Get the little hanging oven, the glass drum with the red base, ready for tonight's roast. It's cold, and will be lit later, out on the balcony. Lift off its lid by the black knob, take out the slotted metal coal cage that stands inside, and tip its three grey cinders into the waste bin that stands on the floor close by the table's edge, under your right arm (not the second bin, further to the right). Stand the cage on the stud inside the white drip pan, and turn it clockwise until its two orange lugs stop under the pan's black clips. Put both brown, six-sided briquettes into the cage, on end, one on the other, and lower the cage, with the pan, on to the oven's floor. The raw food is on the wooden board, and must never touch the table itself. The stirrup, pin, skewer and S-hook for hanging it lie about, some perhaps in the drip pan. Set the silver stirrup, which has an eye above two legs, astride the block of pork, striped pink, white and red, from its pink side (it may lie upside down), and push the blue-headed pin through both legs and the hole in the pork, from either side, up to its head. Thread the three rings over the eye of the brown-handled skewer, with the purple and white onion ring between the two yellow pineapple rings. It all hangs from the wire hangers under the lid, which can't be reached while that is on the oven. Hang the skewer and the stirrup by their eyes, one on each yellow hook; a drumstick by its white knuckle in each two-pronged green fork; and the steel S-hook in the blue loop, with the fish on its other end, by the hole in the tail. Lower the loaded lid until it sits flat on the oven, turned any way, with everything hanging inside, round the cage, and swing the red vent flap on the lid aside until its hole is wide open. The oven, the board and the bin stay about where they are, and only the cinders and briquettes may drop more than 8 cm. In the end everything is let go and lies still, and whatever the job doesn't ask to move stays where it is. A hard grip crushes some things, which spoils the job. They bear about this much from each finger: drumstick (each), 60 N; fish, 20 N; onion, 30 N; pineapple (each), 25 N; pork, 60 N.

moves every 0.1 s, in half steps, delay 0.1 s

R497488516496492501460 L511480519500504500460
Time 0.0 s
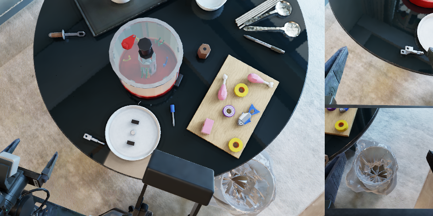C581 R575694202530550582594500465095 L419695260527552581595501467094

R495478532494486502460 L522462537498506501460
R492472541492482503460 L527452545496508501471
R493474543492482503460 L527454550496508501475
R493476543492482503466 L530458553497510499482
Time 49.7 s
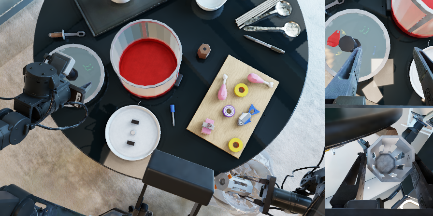C581 R560740228405511528472504404050 L444694304528576558591500458064

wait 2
R502490499513500489490
R502478499525502480490
R501468502531502474490
R499468503531502474490
R497468503533500473490
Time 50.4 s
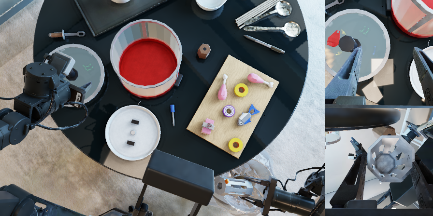C581 R559736228406519529476525406050 L444694304528576558591500458064

R496470501533500473490
R492470503533498475490
R491468503533498475490
R489468504531496476490
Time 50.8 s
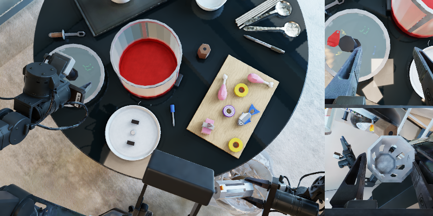C581 R558731229410530532485548414050 L444694304528576558591500458064

R489468504533496473490
R487470505533494473490
R487468505533492473490
R485468506531490476490
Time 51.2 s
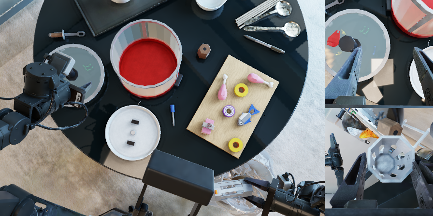C581 R556726230415539536499566425050 L444694304528576558591500458064

R485468506531490476490
R481470507531488474490
R482470509531486474490
R476468511532484477490
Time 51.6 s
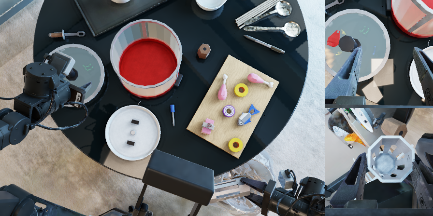C581 R554721231420548537519578441050 L444694304528576558591500458064

R471468515530482478490
R462468518530478483490
R455466523532476484490
R448468526531474486490
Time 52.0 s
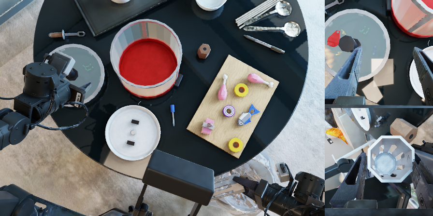C581 R546716235423553535540584463050 L444694304528576558591500458064

R442466528533472490490
R441470530533472490490
R443472532533472490490
R442474532533470490490
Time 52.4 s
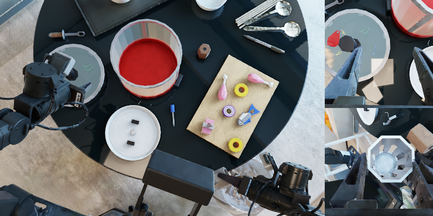C581 R537712239421553531551585484050 L444694304528576558591500458064

R442476532531470491490
R440480533531472491490
R439482531529472491490
R438484529529470491490
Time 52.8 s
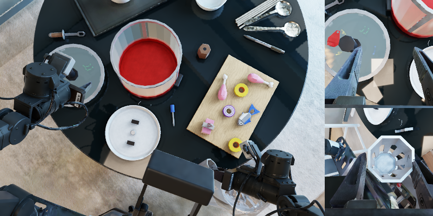C581 R526709245421555527559580511050 L444694304528576558591500458064

R439482531529472491490
R440484533529472491490
R439486531529472491490
R440488533529472491490
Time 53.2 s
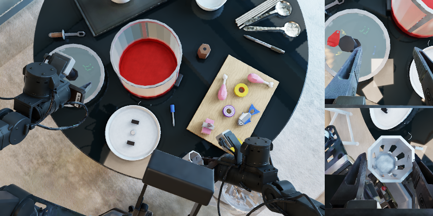C581 R514707251421557521560569540050 L444694304528576558591500458064

R439490531529472491490
R440490533531472491490
R440492533528472490490
R438492534528472490490
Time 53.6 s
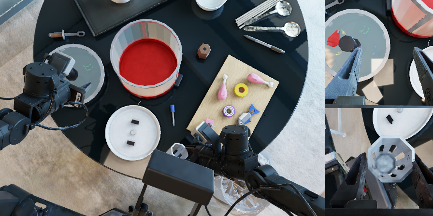C581 R505706255422561518557555561050 L444694304528576558591500458064

R438492534529472491490
R438494534529472491490
R440496533529474491490
R438498534529474491490
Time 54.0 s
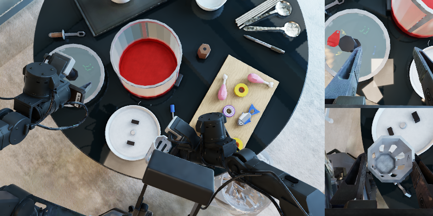C581 R494707261425564514547537580050 L444694304528576558591500458064

R438500534529472491490
R438502534529472491490
R442502532527476492490
R459500522518484496490
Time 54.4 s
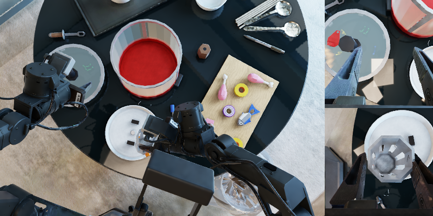C581 R483708266428568513533518593050 L444694304528576558591500458064

R465500519516486496490
R469500520516486496490
R467498521516488498490
R471500515512490498490
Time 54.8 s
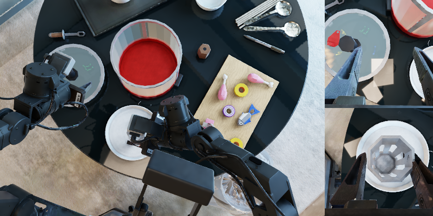C581 R478709269429569512524508597050 L444694304528576558591500458064

R480498510508492499490
R485500510507496502490
R489504510507496502490
R488508509506496500490
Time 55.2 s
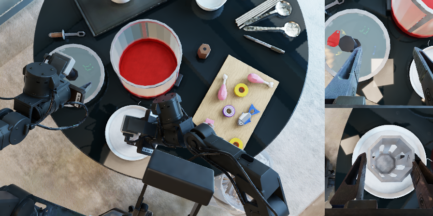C581 R475711270430570512520503598050 L444694304528576558591500458064

R488508509506496500490
R488508509506496500490
R490504508505496502490
R491498505
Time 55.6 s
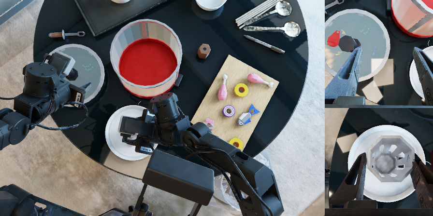C581 R474713271431571512518501598050 L444694304528576558591500458064

R493496505
R496494506
R496494506
R495494504
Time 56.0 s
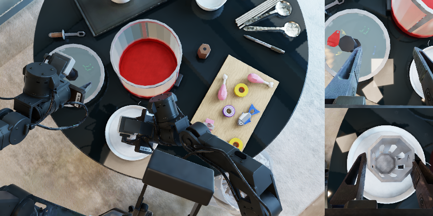C581 R474713271431571512518500598050 L444694304528576558591500458064

R495494504
R497496503
R499496503
hold
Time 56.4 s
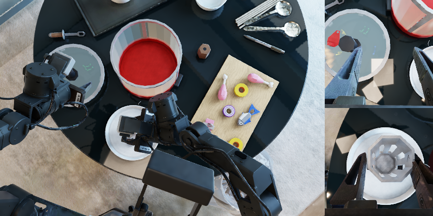C581 R473713271430570513518500598050 L444694304528576558591500458064

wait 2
R502500499499502498490
R504500499
R509504501499504498490
R514506503499504496490
R511508502
R506512500
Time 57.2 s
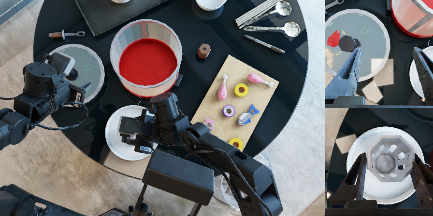C581 R474713271430571513518500598050 L444694304528576558591500458064

R504512500
R504514500
R503514501
R502516499
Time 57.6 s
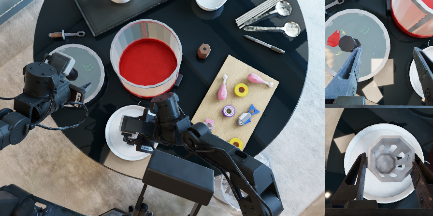C581 R475715272431571514520500598050 L444694304528576558591500458064

R501518497
R503518497
R503514497
R503510497
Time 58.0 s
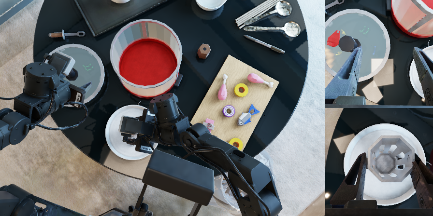C581 R474716272431571514519500598050 L444694304528576558591500458064

R504508499
R504506499
R504506499
R504508499
R502506499
R502506499
R503504501
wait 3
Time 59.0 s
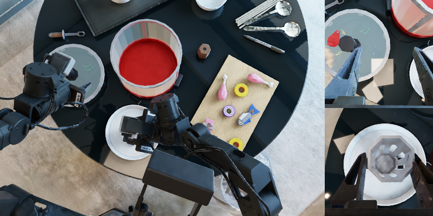C581 R474716272430570514519500598050 L444694304528576558591500458064

hold
R500500500500514500490
R497500499500528500490
R496502495502534499490
R495500491500534500490
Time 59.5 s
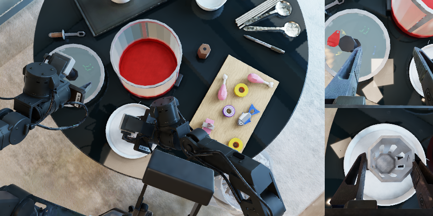C581 R474716273434570526536500593050 L444694304528576558591500458064

R497500491500532500490
R497500491500532500490
R495500493500532500490
R495500491500532500490
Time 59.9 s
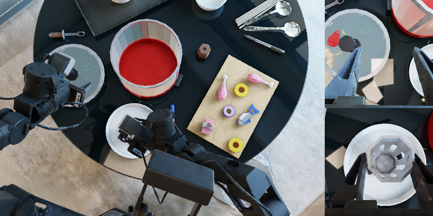C581 R475716273442570541558500581050 L444694304528576558591500458064

R495502491500532500490
R495502491500532500490
R493502494500532500490
R493502494500534500490
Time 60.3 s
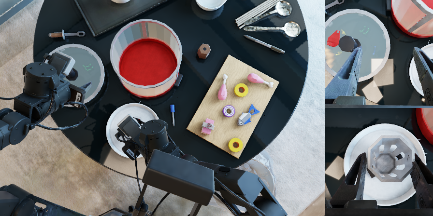C581 R475716274456570556579500562050 L444694304528576558591500458064

R493502492500534500490
R493502492500532500490
R492502495500532500490
R492502495500532500490
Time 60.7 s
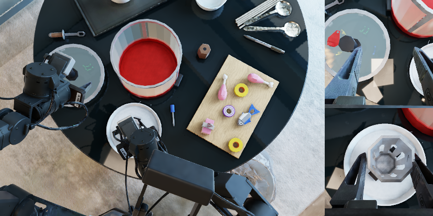C581 R476716274472570565592500540050 L444694304528576558591500458064

R491502493500518500490
R490504491
R491502493
R492502495
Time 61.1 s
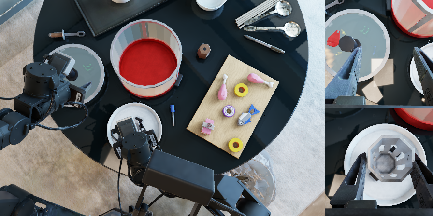C581 R476716274476570567594500534050 L444694304528576558591500458064

R492502495
R492502495
R493504494
R494502496
R496502495
R497502497
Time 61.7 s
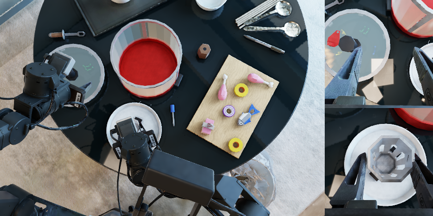C581 R475716274476570567594500534050 L444694304528576558591500458064

hold
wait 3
R499502498498498501514
R499500498498498501514
R502500499500500500512
